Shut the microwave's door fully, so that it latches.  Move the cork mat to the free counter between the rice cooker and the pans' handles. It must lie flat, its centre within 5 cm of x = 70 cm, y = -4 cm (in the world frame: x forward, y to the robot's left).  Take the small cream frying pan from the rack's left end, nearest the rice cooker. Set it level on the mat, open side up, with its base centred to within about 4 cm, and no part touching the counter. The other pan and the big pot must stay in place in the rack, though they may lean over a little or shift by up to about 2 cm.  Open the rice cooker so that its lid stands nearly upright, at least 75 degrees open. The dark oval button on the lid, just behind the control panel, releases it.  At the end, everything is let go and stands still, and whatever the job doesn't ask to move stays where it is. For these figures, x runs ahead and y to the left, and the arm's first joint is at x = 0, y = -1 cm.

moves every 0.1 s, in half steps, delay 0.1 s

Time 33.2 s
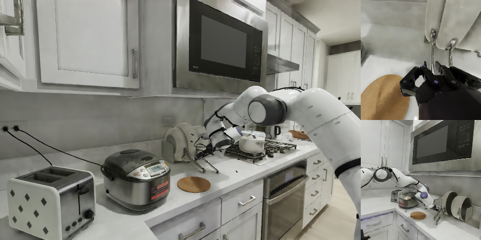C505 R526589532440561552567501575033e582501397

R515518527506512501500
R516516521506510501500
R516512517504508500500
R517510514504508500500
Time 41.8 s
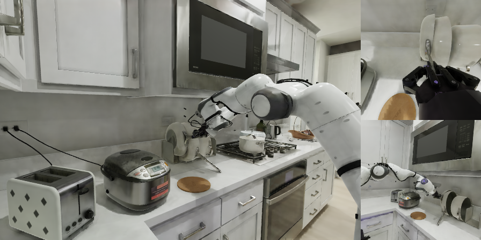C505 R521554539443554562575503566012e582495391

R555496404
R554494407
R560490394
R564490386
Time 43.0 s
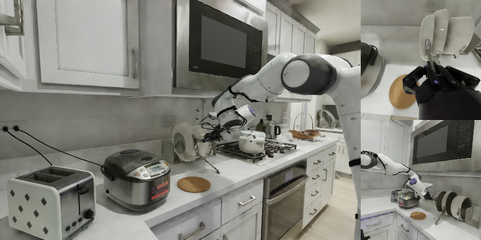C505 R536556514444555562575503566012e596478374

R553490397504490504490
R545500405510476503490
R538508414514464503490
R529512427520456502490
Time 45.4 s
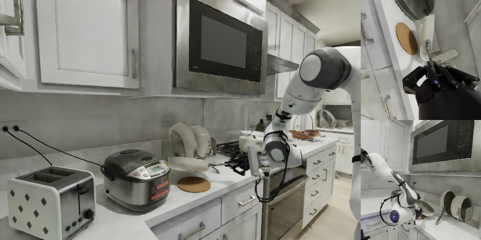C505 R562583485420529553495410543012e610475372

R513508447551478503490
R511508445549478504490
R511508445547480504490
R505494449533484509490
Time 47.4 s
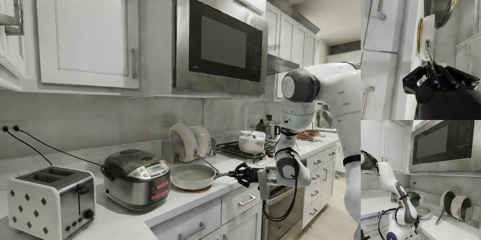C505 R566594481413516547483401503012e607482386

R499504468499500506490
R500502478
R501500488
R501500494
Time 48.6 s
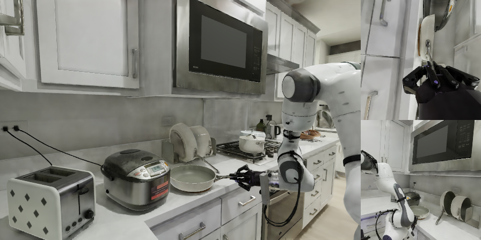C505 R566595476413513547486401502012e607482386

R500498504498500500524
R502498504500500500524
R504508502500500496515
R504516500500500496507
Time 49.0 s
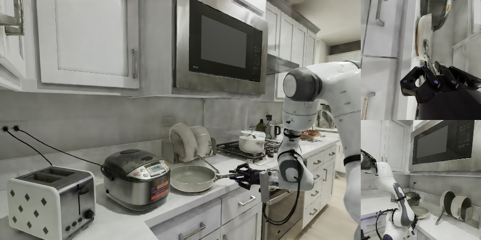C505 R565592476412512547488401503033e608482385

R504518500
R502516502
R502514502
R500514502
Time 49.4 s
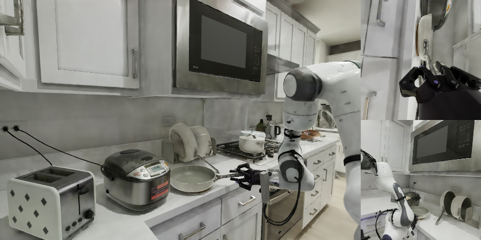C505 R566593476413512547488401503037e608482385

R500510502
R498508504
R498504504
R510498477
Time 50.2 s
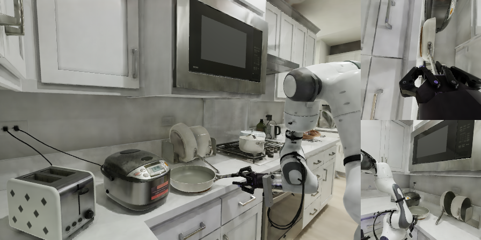C505 R568596472413515546485401503035e609481384

R496416412509492487467
R478412418514488479475
R455412426518484472485
R438416434521480468493
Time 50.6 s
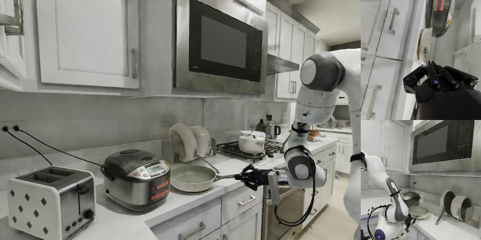C505 R568589463412521543476403499003e615474372

R430424436523478464500
R430432438523476462500
R434436438523476462500
R438440439523476462500
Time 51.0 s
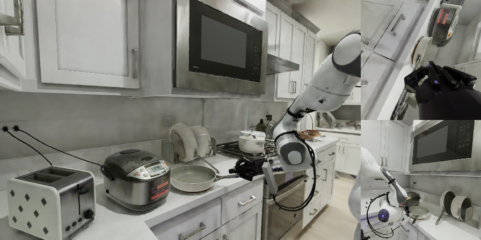C505 R558580457413535536457411484000e621470355

R438444441521476462500
R436446442519478462500
R432448442517478462500
R428448442517478462500
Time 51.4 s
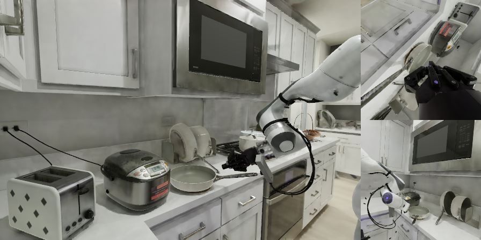C505 R548573451419550530442425468000e624469343

R425450445515480464500
R423452449515482464500
R440464461510488475500
R440468463510488477500
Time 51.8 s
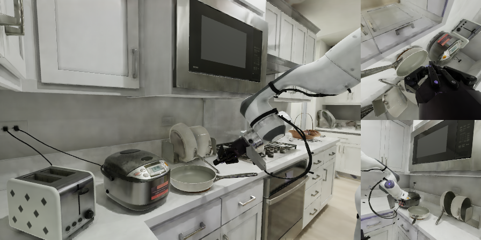C505 R537566444427563526433442454000e625469336

R438472464510488475500
R443476467508490477500
R432472464508490479500
R428472464508492477500
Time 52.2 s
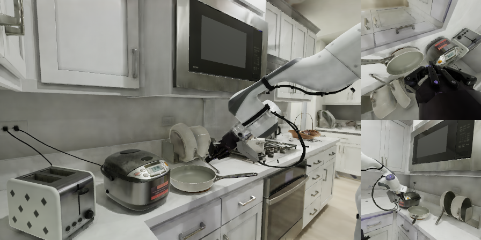C505 R527562439434571525430454445000e624469334

R431476466506492477500
R427478469506492477500
R425482471506494477500
R421484473506494477500
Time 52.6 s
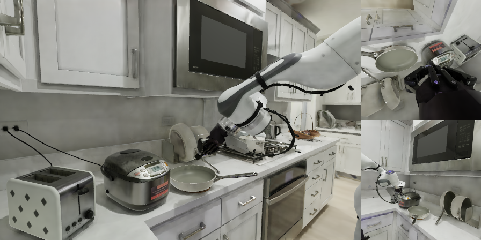C505 R516557433441577525429466438000e621469331

R442492481502496484500
R440494481501496484500
R438492482500494482500
R425488475500494478500
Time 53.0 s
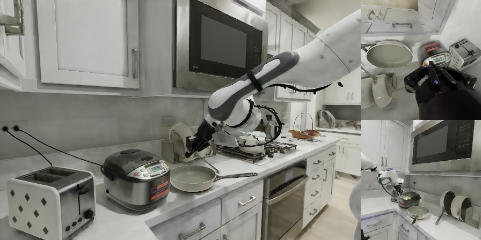C505 R505554428447580528429476433000e616469331

R440492477498496482500
R436492482498496480500
R433494488498496478500
R427492491498496476500
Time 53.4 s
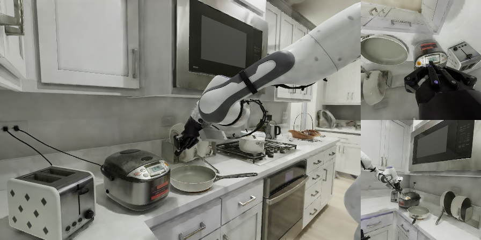C505 R495551424453584529431486429000e611469334

R418492502496498476500
R413492514494500476500
R418496524492502481500
R418500542488504483500
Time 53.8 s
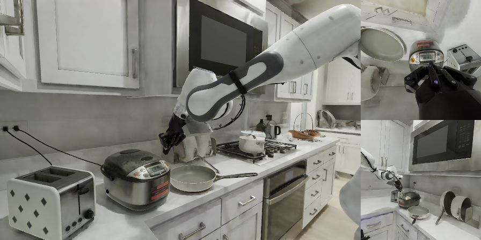C505 R483549423462588530432495427000e605469342

R421506556486506483500
R423508561486508483500
R438510550487508487500
R444512541487506489500
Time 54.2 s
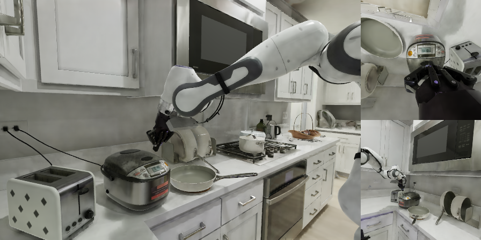C505 R472548430469591528431499428000e598472357

R453512533489506489500
R458508526491506489500
R466508523493508491500
R472508521493508491500
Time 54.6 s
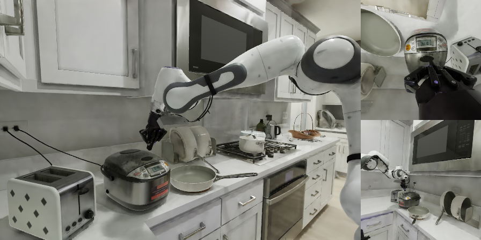C505 R465548435472593525431498428000e592477369

R480510518495508490500
R483508516495506490500
R487508513495506490500
R489508511495506490500
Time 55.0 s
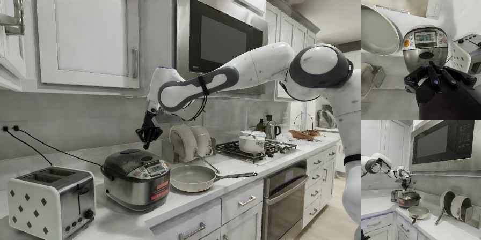C505 R461548438473594523430498429000e588481374

R489508511497506490500
R493510509497506492500
R498510504497506492500
R504510502499506492500
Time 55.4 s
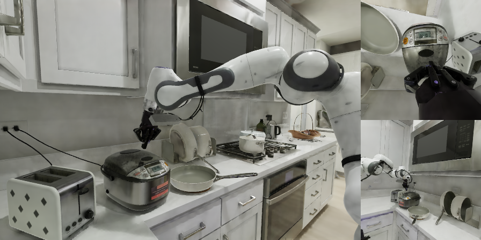C505 R459548440474594522430497429000e586483377

R508508499499506492500
R508508497499506492500
R510508497499506492500
R506508497499504494500
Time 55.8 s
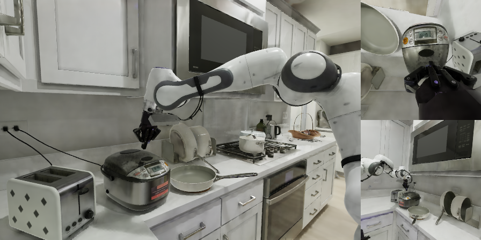C505 R459549440476594522429498430000e585483377

R504506500
hold
hold
hold
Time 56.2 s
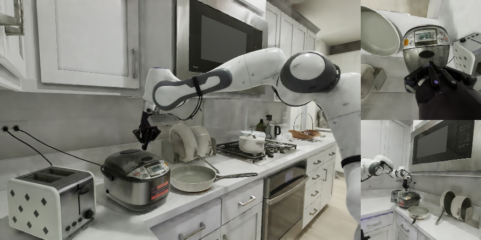C505 R459550440478595522428499431000e584484377

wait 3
R510524503
R519544508
R521550510
R515546507
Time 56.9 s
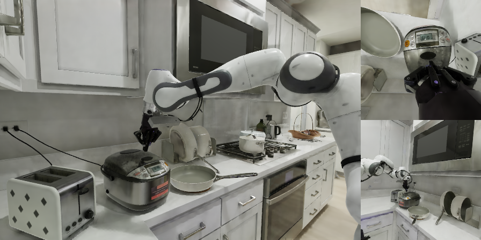C505 R461552441479595522427500431000e584484377

R509536505
R504528502
R504524502
R502524502
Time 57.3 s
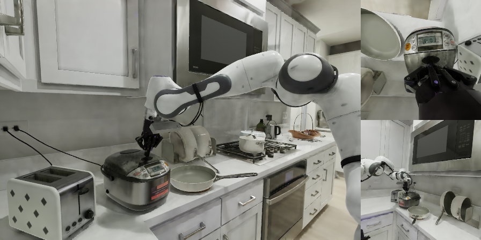C505 R462558441480596521428500431000e585484378

R502524502
R502532502
R502538502
R502544502
R502550502
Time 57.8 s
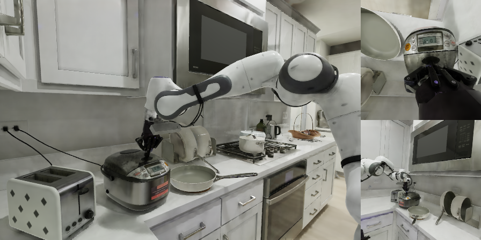C505 R462558441480596522428500431000e585484378

R502552502
R504554502
R504558502
R504560502
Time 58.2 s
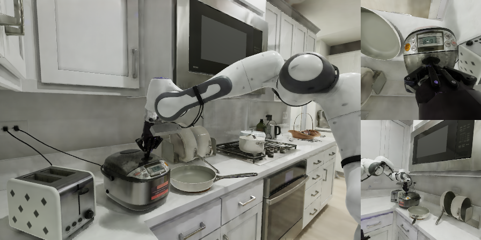C505 R462559441479595523428501431000e585484378

R504560502
R504560502
R504560502
R504560502
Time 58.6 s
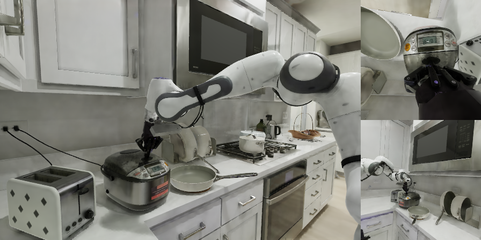C505 R462559441479595523428501431000e585484377

R504560502
R504560502
R504560502
R504560502
R504560502
R504560502
R504560502
R504560502
R504560502
R500500500500500500500
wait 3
R522474480502500502540
R545444462505498506540
R565436442507498509540
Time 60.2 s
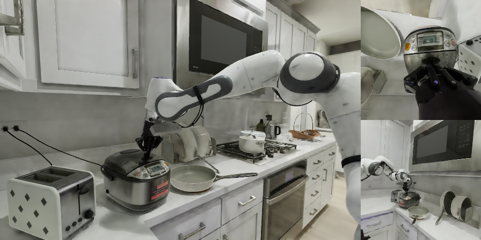C505 R462558441479595523428501431007e586483376

R584438428511496511540
R595454425513494511540
R591476437513496507540
R586488448513496507540
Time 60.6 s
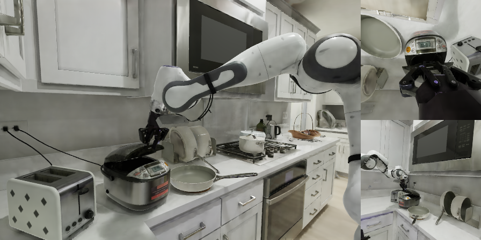C505 R468548432473593526428499430041e593475365

R575492459511496507540
R563492464511496507533
R556492473511496507525
R548492477509498507516
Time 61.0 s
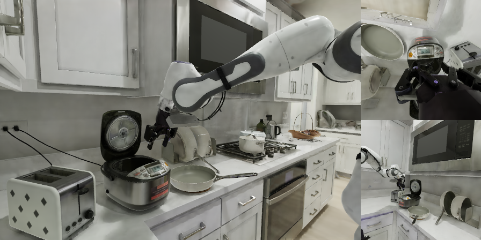C505 R476545426471591528429499430074e600471352

R543494484509498507508
R539496488509498505500
R535498489507496505500
R531498489507496505500
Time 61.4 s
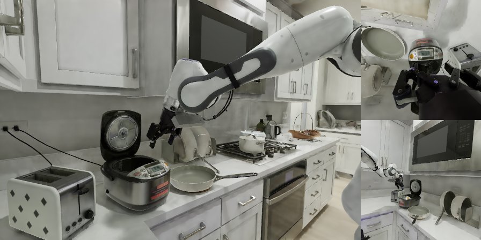C505 R480544423469590530429500430087e603469345

R529496489507496505500
R525498492507498505500
R520500494505498506500
R516502497504498504500
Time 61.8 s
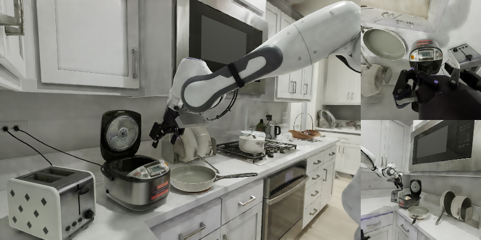C505 R482543421468590531429500429087e605469342

R512502497504496504500
R510502499504496504500
R510504499504496504500
R510504499
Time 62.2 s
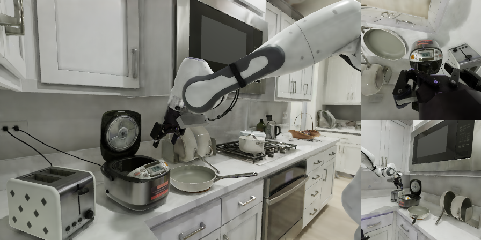C505 R483543421468589532430500429087e606469340

R508502499
R506500499
hold
hold
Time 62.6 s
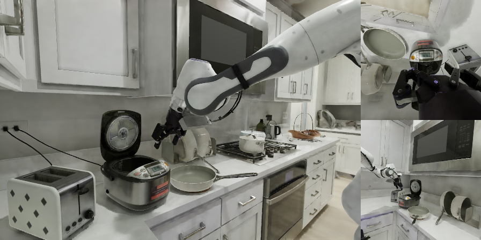C505 R484543420466588533430500428087e606469338

R498500504
R496500504
R496500502
R496500500
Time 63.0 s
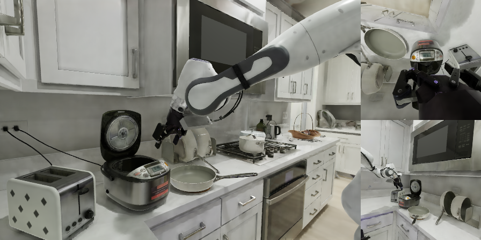C505 R485543421467588533430500428087e607469338

R494500499
R494500499
R494500499
R496500500
R496500502
R496500502
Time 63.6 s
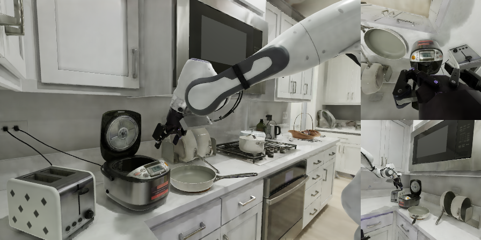C505 R484543421467588533430500428087e607469338

R496500502
R496500500
hold
hold
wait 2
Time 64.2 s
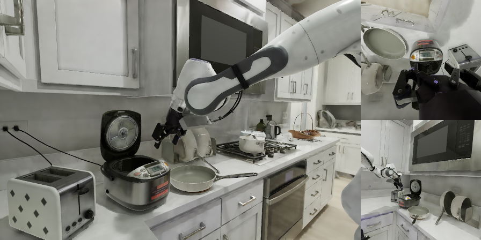C505 R484543421466588533430500428087e606469338

hold
hold
hold
hold
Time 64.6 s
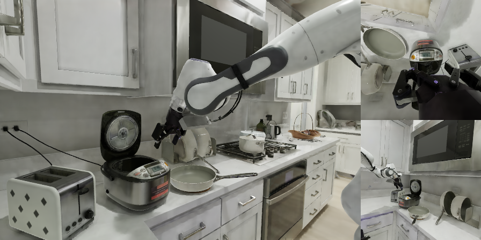C505 R484543421466588533430500428087e606469339

hold
hold
hold
hold
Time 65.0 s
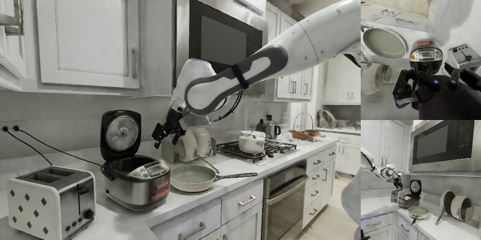C505 R484543421466588533430500428087e606469339

hold
hold
hold
hold
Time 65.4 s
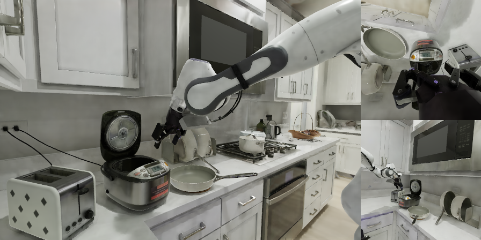C505 R484543421466588533430500428087e606469339

done
